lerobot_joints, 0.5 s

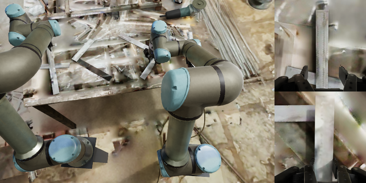R joints 99 -64 101 -128 -90 -141, 565 -73 48, 0 0 -100, -47 -88 0, 36. L joints 106 -63 92 -120 -90 -185, 574 605 90, 0 0 -100, 36 -93 0, 64. Camera -47 -3 1017, 38 2 -92, 6 -100 1
{"right_j1.pos": 99.4, "right_j2.pos": -63.7, "right_j3.pos": 101.4, "right_j4.pos": -128.1, "right_j5.pos": -89.8, "right_j6.pos": -141.5, "right_grip.pos": 41, "left_j1.pos": 105.6, "left_j2.pos": -62.5, "left_j3.pos": 92.4, "left_j4.pos": -120.3, "left_j5.pos": -89.9, "left_j6.pos": -185.0, "left_grip.pos": 74}

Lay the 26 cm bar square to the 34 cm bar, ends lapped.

{"right_j1.pos": 100.1, "right_j2.pos": -63.1, "right_j3.pos": 102.3, "right_j4.pos": -130.0, "right_j5.pos": -89.9, "right_j6.pos": -142.3, "right_grip.pos": 0, "left_j1.pos": 105.5, "left_j2.pos": -63.1, "left_j3.pos": 94.2, "left_j4.pos": -121.4, "left_j5.pos": -89.9, "left_j6.pos": -185.1, "left_grip.pos": 73}
